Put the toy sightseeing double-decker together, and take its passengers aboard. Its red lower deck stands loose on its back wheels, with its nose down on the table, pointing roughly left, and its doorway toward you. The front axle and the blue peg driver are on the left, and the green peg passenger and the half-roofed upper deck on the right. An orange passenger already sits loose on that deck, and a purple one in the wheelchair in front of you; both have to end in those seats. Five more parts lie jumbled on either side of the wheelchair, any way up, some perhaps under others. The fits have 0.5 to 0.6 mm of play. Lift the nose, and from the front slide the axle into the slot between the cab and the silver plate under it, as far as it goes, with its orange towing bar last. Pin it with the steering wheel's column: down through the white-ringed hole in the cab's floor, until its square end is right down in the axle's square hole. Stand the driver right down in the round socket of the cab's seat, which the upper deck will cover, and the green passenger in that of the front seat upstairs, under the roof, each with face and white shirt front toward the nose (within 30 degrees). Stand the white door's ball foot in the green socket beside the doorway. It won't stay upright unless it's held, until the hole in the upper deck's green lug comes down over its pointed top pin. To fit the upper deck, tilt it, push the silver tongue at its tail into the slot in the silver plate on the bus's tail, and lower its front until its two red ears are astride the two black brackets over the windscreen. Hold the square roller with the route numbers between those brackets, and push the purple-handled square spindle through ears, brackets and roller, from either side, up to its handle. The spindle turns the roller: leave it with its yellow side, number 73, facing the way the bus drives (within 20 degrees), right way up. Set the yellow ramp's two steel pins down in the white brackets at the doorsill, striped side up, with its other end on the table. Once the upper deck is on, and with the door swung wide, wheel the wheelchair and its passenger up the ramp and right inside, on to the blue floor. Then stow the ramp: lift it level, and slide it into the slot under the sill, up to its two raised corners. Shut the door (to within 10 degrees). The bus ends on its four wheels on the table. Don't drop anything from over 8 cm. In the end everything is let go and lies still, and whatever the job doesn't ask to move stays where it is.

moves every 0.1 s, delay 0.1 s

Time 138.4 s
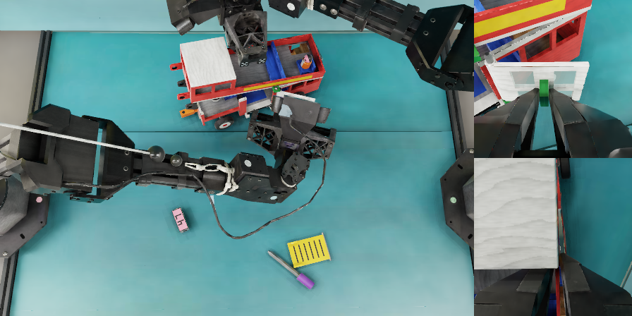C573 R499675352490599495476503597003 L527689333523547585596501473006

R494487509502501504498 L502496499
R494487509502501505499 L502496499
R496484508502501505499 L502496499
R496482507502502505499 L502496499
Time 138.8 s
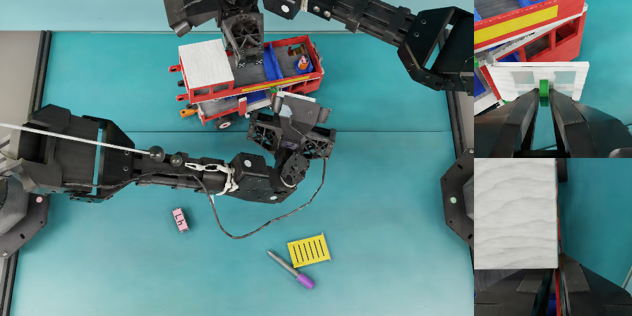C573 R498677353491599494475503597003 L527689333524547585596501473006

R496480507502502505499 L501496499
R496480507502502505499 L501496499
R496480507502502505499 L501497499
R497480506502502505499 L501497499
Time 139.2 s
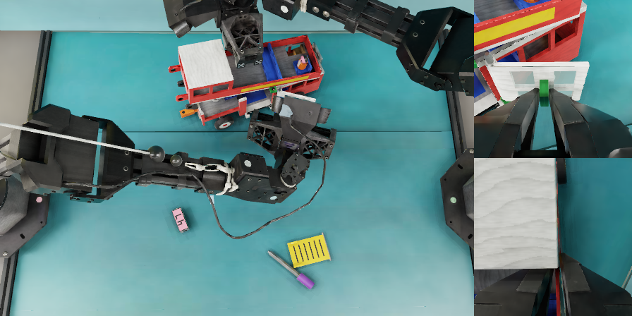C573 R498677353490599494475503597003 L527689333524547585596501473006

R498482505502501504499 L501497499
R498484503501501503498 L501497499
R498485502501501503498 L501497499
R499490501 L501497500
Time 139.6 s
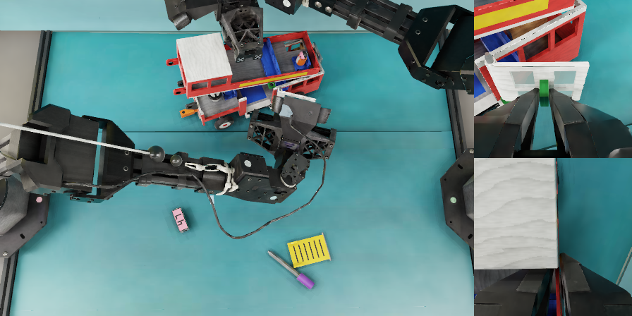C573 R497675355488599495476502597003 L527689333524547585596501473006

R500495500 L501497500
L501497500
hold
hold
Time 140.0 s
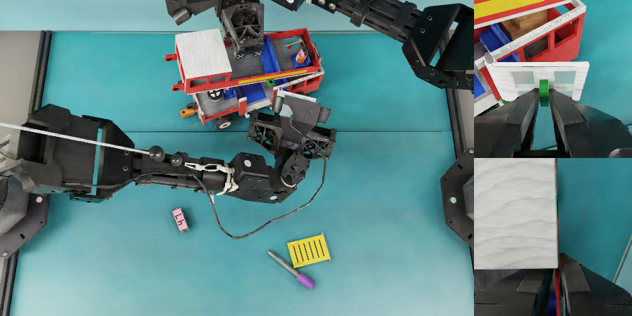C573 R497673355486599496476501597003 L527688333524547585596501473006

R501502500
R501502500
R501502500
R500502499
R500502499
hold
L500501501
L500500501501499498495
L500503501
L500505501
L499509501501500501495
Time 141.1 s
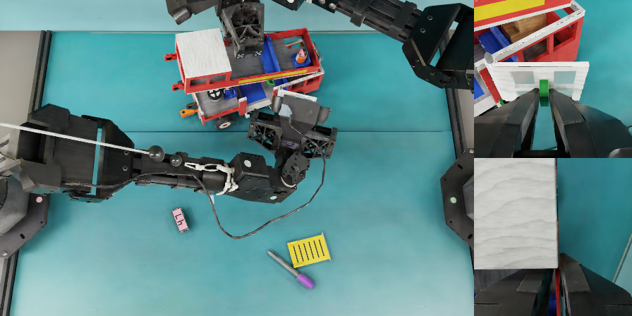C573 R497673355486599496477501597003 L528688333525546586596499473006

L499512500
L499511500
L498512500
L498512500
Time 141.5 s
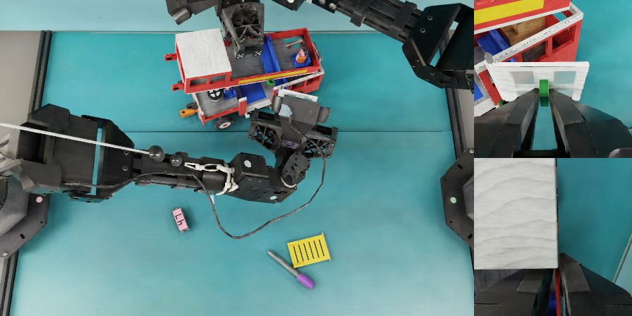C573 R497673355486599496477501597003 L528687333525545586596499472006

L498512500
L498512500
L498512500
L498510500
L499506500
L499504501
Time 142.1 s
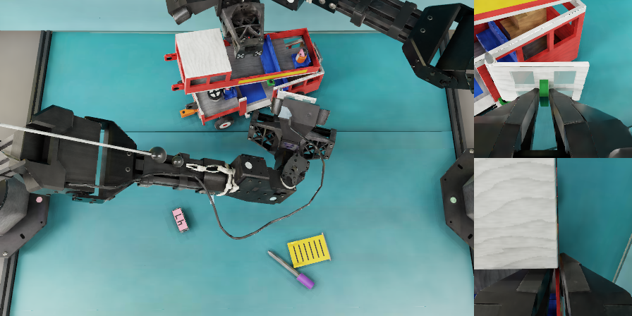C573 R497673355486599496477501597003 L528689333524545586596500473006

L499503500
hold
hold
R502504499
R503506499499499499499
